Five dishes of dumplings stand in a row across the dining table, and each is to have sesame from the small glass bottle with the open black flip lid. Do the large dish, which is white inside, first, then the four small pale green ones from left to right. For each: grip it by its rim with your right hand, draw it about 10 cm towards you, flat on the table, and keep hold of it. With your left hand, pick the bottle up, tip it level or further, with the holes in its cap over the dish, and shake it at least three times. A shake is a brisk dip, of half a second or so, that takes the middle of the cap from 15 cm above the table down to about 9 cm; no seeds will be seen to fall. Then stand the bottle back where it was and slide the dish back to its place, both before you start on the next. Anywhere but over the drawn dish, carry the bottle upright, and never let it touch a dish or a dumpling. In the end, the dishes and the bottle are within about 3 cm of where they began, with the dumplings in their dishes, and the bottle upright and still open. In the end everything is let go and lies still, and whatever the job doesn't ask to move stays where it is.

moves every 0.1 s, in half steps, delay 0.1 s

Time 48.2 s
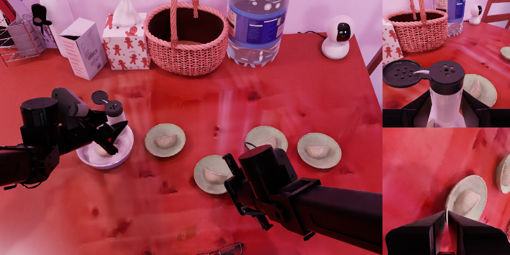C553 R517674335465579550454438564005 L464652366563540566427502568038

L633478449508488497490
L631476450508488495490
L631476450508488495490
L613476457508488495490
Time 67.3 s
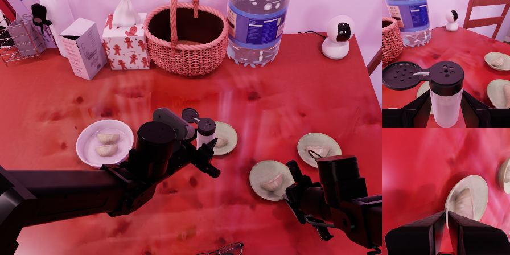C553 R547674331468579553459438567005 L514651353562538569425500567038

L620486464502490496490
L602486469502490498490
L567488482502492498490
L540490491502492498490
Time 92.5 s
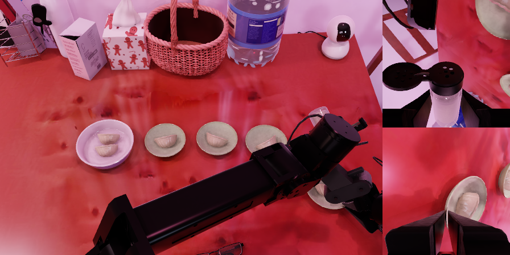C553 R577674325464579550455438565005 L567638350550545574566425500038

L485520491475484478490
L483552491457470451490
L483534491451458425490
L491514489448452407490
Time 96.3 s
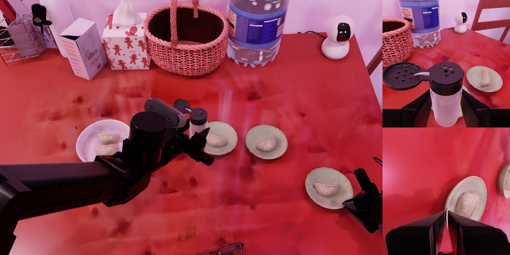C553 R577674325464579550455438565005 L496649363559538571423502564038

L366488537504514500490
L366488537504514500490
L366494533502514500490
L368494532502514500490
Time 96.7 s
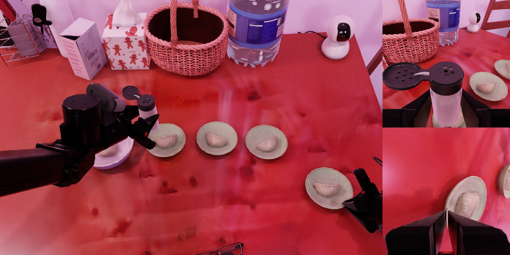C553 R577674325464579550455438565005 L468648372562537569425502566038

L370496534502514500490
L370500532500514500490
L370500530498514500490
L370500530498514500490
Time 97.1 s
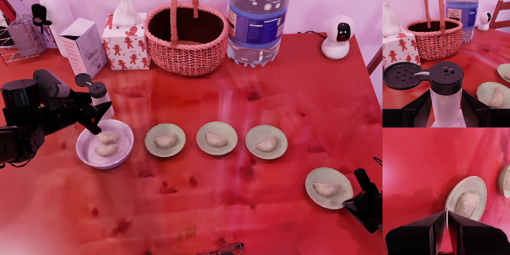C553 R577674325464579550455438565005 L444647381564536568427501568038

L376514528498514498490
L381528526498516498490
L425566511498514498490
L464592498498512496490
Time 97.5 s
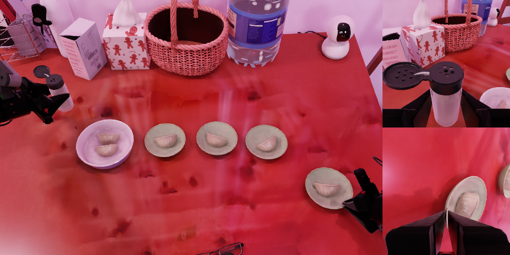C553 R577674325464579550455438565005 L418651389565537566429500570038

L501586492500510496490
L509560491502508496490
L508524494506508498490
L508514494504508496490
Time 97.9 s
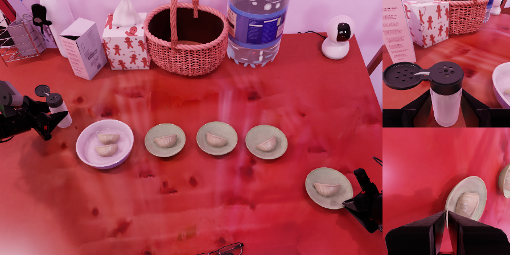C553 R577674325464579550455438565005 L415666389567538564430501572038

L507512492500504496521
L505512490496502496521
L503512490496502498518
L503510490
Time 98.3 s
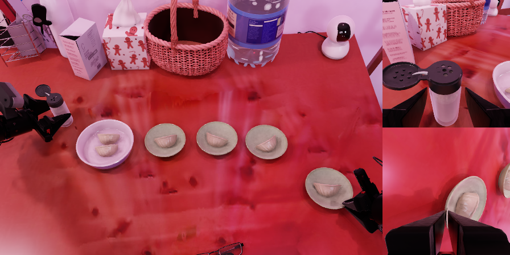C553 R577674325464579550455438565005 L415666389568536564432499573057

R501502508 L495504482496502496500
R501502518 L486500473494502496500
R501500542 L473488462
R502500558 L463474456
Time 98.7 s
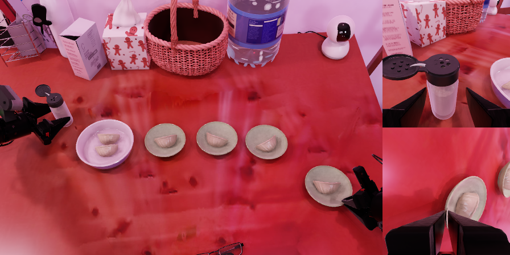C553 R577674328464579550455438564005 L414667387568537563431501573057

R502502570 L461472452
R505504574 L463476450
R505504572 L473480458
R504504568 L480482463
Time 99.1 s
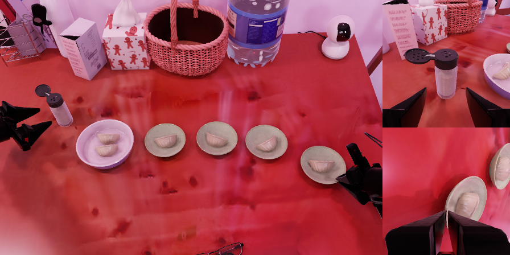C553 R577674342463578551455437563005 L405663380567537564431501572057

R503506546 L492488476
R502508528 L503492486500504496500
R503508510 L507494492
R502506504 L507494492
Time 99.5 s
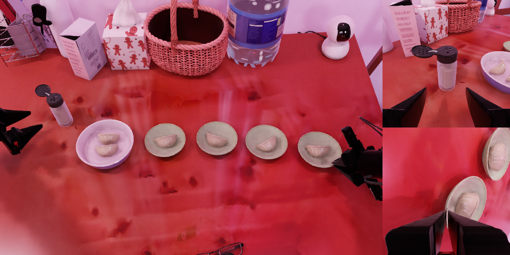C553 R578674351463578551455437564005 L402662377567538564431501572057

R502506500 L507494492
R502506498 L508492494
R502506498 L506494496
R502506498 L504498496
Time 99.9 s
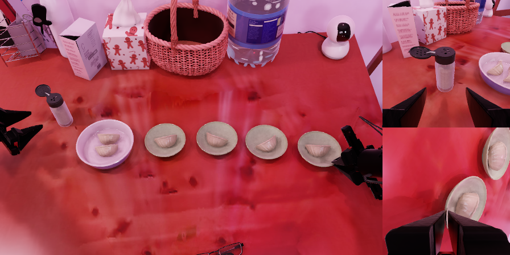C553 R578674351464578551455438564005 L402661377568537563432501573057

R502506498
hold
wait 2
R500502500500500500517
R500502500500500500517
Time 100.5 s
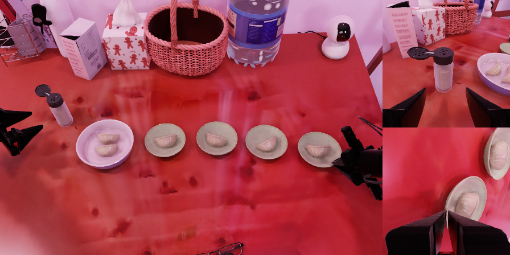C553 R578674351464579550455438564006 L403661376569536563432502573057

R500500500500500500513
hold
R506488494
R509478487
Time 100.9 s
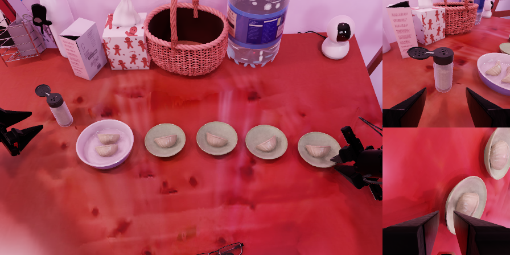C553 R578674350464579550455438565020 L403661376569536563432502573057

R516456475
R520442463
R516436441500498500539
R513438423498498500539
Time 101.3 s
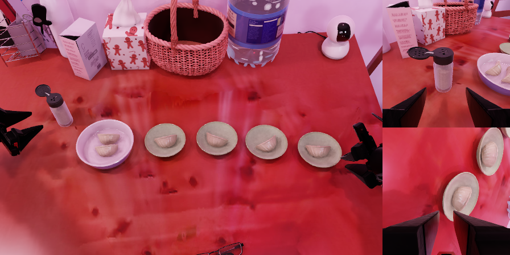C553 R582664345465578551456438565034 L403661376569536563432502573057

R506456433498498502526
R503470454498498502507
R498488476
R497494490
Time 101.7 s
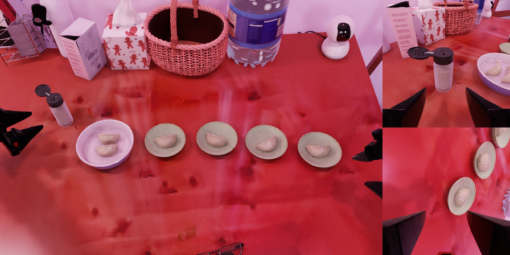C553 R583657336465579551456438565059 L403661376569536563432502573057

R498498496
hold
hold
hold
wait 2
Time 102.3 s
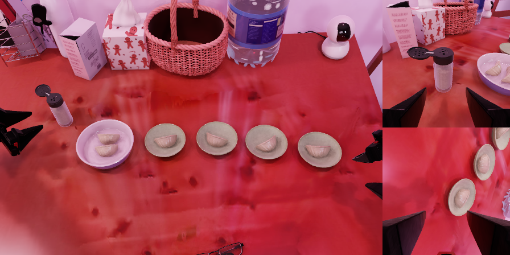C553 R582657335464579550456438565059 L403661376569536563432502573057

hold
hold
hold
hold
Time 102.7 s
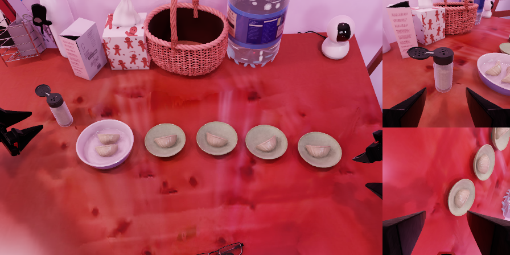C553 R582657335464579550456438565059 L403661376569536563432502573057

hold
hold
hold
hold
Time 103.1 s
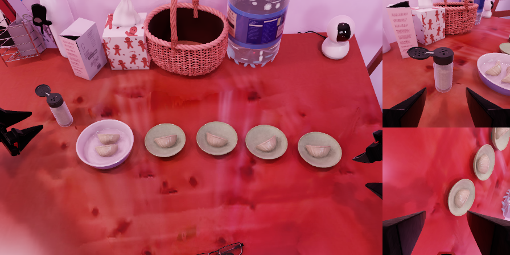C553 R582657335464579550456438565059 L403661376569536563432502573057

hold
hold
hold
hold
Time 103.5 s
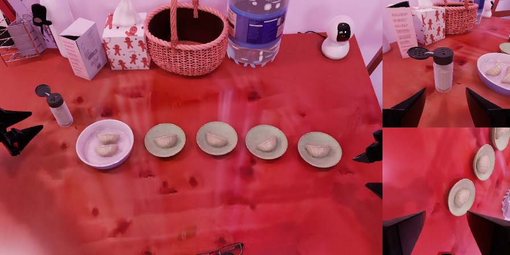C553 R582657335464579550456438565059 L403661376569536563432502573057

done
